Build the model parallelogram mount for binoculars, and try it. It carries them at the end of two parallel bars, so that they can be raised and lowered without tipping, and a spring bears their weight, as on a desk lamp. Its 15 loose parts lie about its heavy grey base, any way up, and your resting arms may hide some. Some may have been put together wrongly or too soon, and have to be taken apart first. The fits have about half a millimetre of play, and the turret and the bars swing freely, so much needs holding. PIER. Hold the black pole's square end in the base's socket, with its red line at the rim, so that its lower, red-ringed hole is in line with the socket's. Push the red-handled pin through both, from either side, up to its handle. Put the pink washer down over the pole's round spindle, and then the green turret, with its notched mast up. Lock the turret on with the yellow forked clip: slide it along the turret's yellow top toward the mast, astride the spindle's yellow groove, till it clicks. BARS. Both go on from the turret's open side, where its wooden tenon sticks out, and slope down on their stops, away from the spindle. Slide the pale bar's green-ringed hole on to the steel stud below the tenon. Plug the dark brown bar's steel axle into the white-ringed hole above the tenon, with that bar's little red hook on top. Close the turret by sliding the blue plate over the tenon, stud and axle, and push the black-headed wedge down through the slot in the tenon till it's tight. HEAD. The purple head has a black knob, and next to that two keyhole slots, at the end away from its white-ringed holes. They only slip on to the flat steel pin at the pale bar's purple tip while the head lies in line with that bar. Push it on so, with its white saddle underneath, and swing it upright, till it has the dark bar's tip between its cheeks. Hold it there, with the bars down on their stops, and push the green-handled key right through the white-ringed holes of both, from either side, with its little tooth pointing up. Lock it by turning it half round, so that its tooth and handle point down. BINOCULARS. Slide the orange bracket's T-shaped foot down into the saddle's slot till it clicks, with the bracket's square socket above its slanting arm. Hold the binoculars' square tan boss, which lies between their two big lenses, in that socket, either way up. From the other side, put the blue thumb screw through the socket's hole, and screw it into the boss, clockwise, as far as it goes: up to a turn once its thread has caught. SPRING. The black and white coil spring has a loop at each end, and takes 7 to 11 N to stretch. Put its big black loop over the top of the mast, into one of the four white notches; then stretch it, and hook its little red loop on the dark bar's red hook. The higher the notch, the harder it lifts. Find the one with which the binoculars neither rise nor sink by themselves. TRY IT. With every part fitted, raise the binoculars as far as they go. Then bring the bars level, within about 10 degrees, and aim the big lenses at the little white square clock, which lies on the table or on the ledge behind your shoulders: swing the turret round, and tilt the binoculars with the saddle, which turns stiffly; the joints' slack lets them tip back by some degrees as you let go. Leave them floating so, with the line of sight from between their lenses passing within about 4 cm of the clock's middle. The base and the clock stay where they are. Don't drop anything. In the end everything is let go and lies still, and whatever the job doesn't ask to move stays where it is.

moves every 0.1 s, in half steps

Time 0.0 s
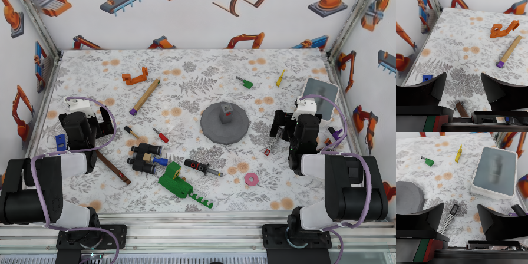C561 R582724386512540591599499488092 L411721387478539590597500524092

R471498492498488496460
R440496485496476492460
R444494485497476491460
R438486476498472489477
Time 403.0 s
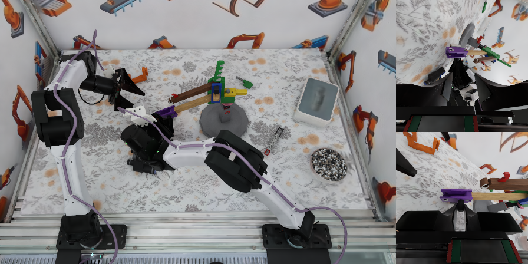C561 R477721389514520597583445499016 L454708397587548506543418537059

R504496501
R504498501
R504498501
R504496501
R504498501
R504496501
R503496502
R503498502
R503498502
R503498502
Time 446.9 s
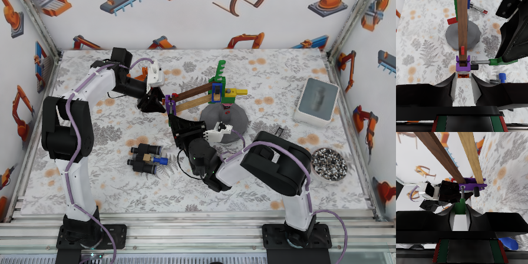C561 R482702378472503596506600499028 L476710395587549502502501400036

hold
hold
hold
R497500505
R498500510
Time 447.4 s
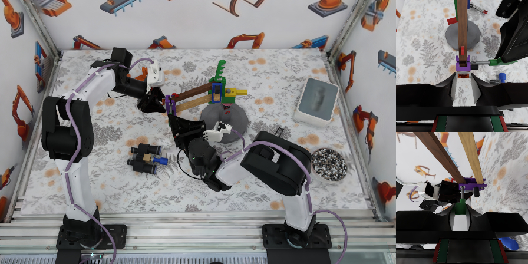C561 R481702378472503596506600499028 L476710395587549502502501400036

R499500512
R500504507
R499506504
R499504502
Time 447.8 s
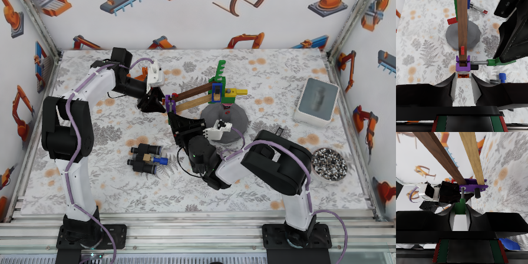C561 R481701379472503596507600499028 L476710395587549502502501400036

R499504502
R499504502
R499504502
R499504502
hold
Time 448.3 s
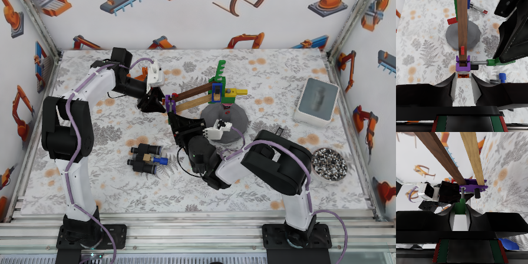C561 R481701379472503596508600499028 L476710395587549502502501400036

hold
hold
R501502506
R500502510501500498490
R501502516
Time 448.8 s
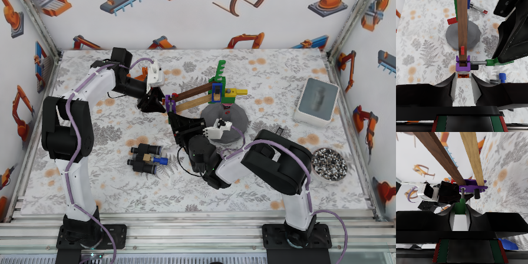C561 R481702380472503596509600500028 L476710395587549502502501400036

R502502518
R503502517
R503502517
R502502511
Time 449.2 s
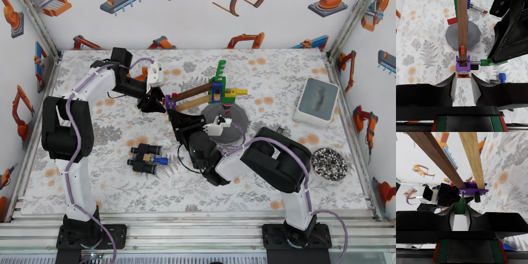C561 R481702383471503596509600500028 L476710395587549502502501400036

R503502507
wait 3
R503502507
R501502513
R503502517
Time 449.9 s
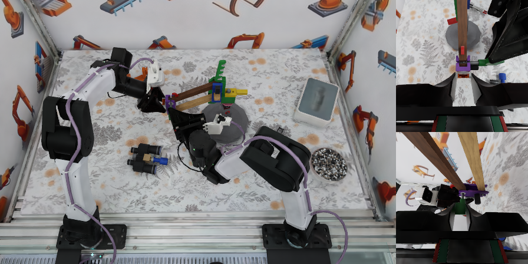C561 R481702384471503596509600500028 L476710395587549502502501400036

R502500518
R501500516
R502500518
R502500518
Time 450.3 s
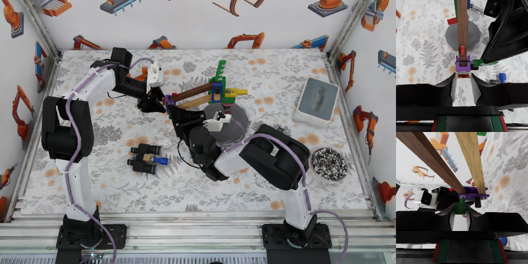C561 R481702387471503596509600500028 L476710395587549502502501400036

R502500518500502500490
R504500512
R504500508500504500490
R504500505
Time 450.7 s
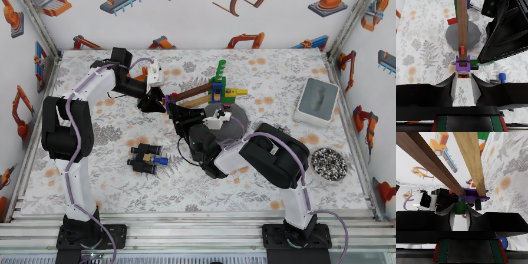C561 R481702389472503596509600500028 L476710395587549502502501400036

R504500505
R502500504
R502500504
R502500504
R503500502
R503500502
R503500502
R503500502
R503500502
R503500502
hold
R504500501
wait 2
R502500501501502488490
R502500501500502478490
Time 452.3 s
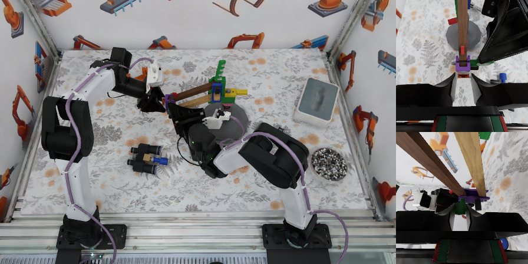C561 R481702389472503596511599500028 L476710395587549502502502400036

R499500502500500468490
R498498499499500460490 L501500496
R498496496498500457490 L502498494498502499514
R499496494498498454490 L503498492497502498505
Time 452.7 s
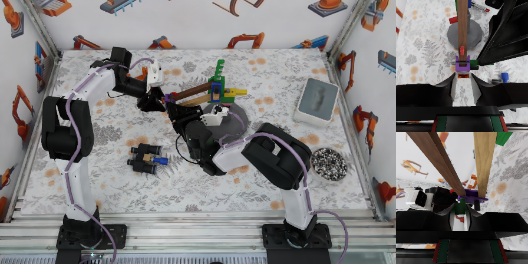C561 R481702390474507596526597500028 L476710396587549503502502400041

R499496494498498454490 L494494491
R499490492499496456490 L485490497
R499490492499498456490 L479486495
R499492492498498454490 L472482495
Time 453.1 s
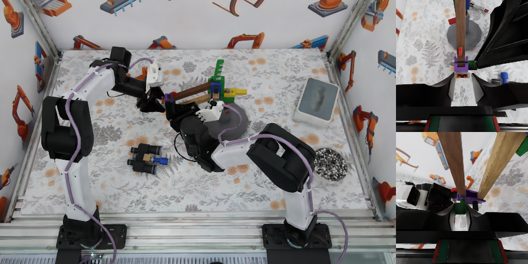C561 R480702390475511596542591501028 L475710396587549503501504400042

R501494491498498454490 L452474491
R504498491496498453490 L434464490
R507506490496498451490 L417482500488488511515
R507506490496498451490 L411504509481478523516
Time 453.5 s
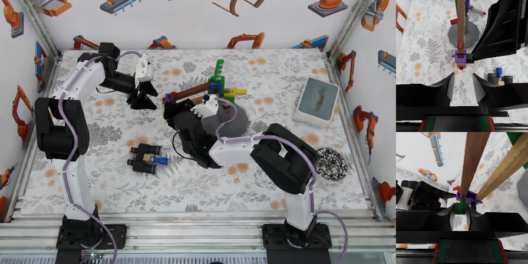C561 R480702391479516596560580499028 L469704396588548502502502400047

R499492487499496453490 L416524522482470533510
R497490483499496448490 L417532535483464542500
R498490482499496446490 L417536542484458545500
R499490484498496443490 L417534549485452546500
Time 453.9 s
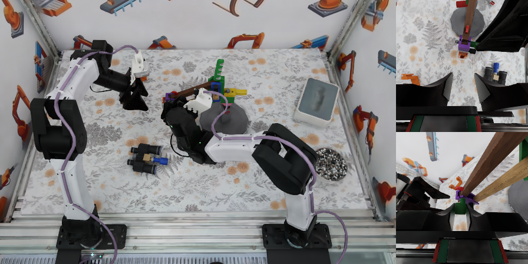C561 R480702391484522596578563499028 L460706396580560507516490402057

R500490486500496441490 L419532553489448544500
R500494486500496441490 L422526563495444543500
R500500486499496438490 L425520569500440539500
R500508486497498437490 L428514572503438538500
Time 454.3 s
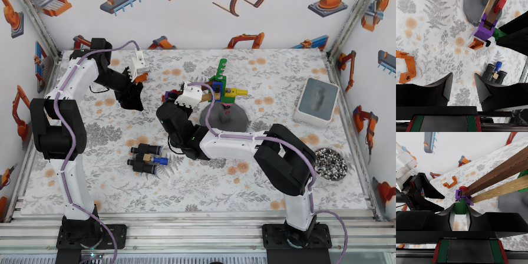C561 R479700391489525596591541500028 L454710399568572515538483409057

R501510488497498437490 L432510572506436536500
R501510488497498437490 L435508572509436533500
R502510487497498437490 L438504571513434531500
R502510487499498436490 L442500572514432529500
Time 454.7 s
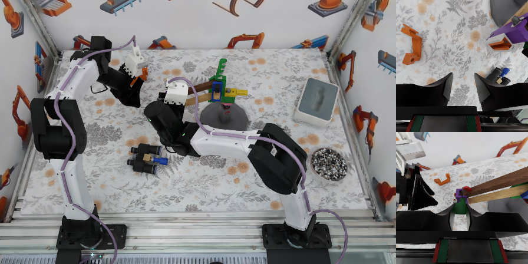C561 R479701391496527596599515500028 L448714404554580525561484423057

R502510487499498436490 L448494574518432527500
R502510487497498434490 L451486578522432525500
R502508487497498434490 L450484582526430523500
R503508485497498434490 L449482584528430522500
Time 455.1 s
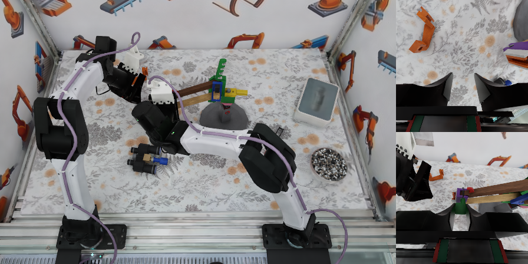C561 R479701391504527596599488499028 L446717409539585536580488441057

R501508484496496436490 L447482587531428519500
R503508485496496436490 L447480590532428517500
R503508485497496434490 L445482593534428514500
R503508485495496433490 L445486596534428514500
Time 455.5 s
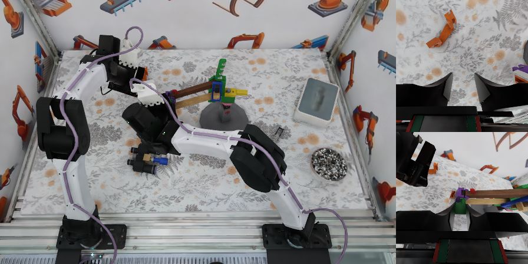C561 R478702391511525596593463499028 L444717416524584548593494464057

R503508485495498433490 L445494596535428512500
R502506487496498436490 L444502595534430511500
R503504485497496449490 L447502583530442509500
R503504485496496453490 L447500575530448509500
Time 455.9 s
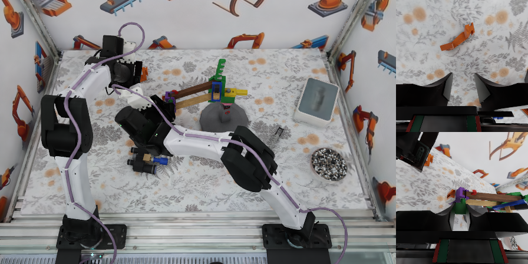C561 R478702391516522596581441500028 L441719422511582557599496486057

R503502485495496458490 L450492575530452509500
R501502488497498462490 L451490573530456509500
R501504488497498466490 L453494567529460508500
R499504487496498471490 L456488567529464508500
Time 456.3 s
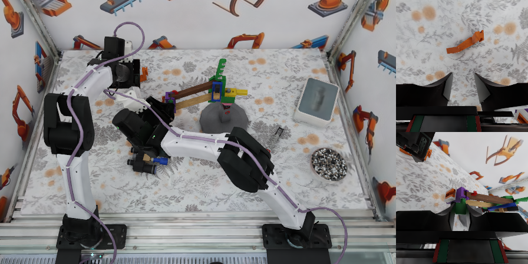C561 R478702391518520596573432500028 L439722425504580559600496498057

R499504487497498462490 L459478562528470509500
R499504487497498452490 L461476556526474511500
R499506487497498442490 L462474551526478511500
R498504489498500440490 L465472551526480511500
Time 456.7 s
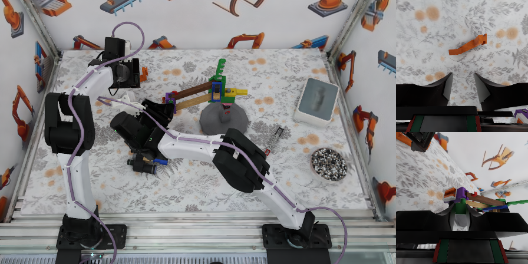C561 R479703390522517596557418501028 L438722427502579561600496503057

R497502491499500438490 L466474549524482512500
R499500492499500438490 L465474546524482512500
R498498489499500438490 L467476543522484510500
R498500489499498438490 L473478539519486508500
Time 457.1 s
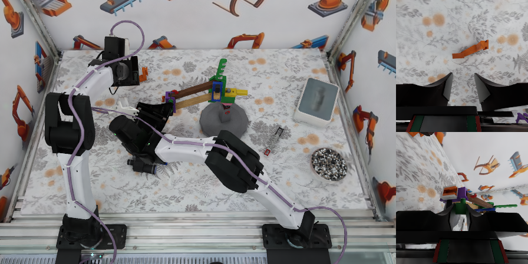C561 R479703391526509596534406500027 L437721430497576565600498506057

R499506487497498437490 L477482530514488508500
R499510487496498436490 L485486521511492505500
R499510487497498437490 L491486516508496503500
R499506487496498439490 L498488510506498502500
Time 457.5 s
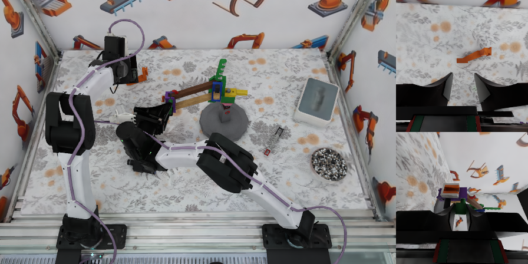C561 R479703391528502596506400500028 L434720432492573568599501511057

R499504487498496454490 L501492506
R499500487498496472490 L502496501
R496498488499494484490
R495502489498494489490
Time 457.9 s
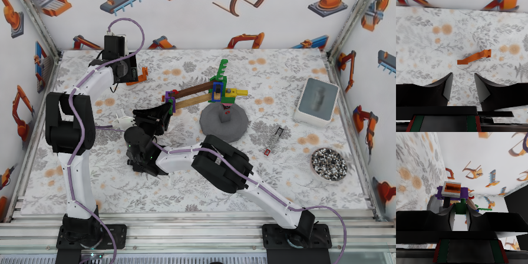C561 R479702391529498596493400500027 L434719433492572569599501511057

R497508491499494492490
R497512491499494492490
R496510492499494494490
R495504497
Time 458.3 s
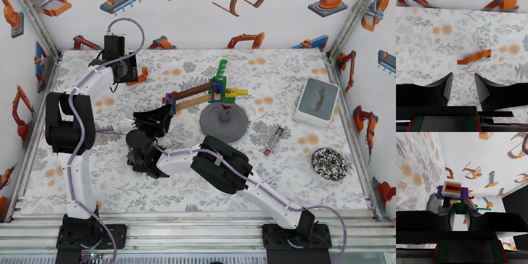C561 R479703389528498596490401501028 L434719433492572569599501511057

R494502501
R494502501
R494500501
R496502499
R496500499
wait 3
R499500502500500500514 L498512510
R499500502500500500512 L497524522500502500500
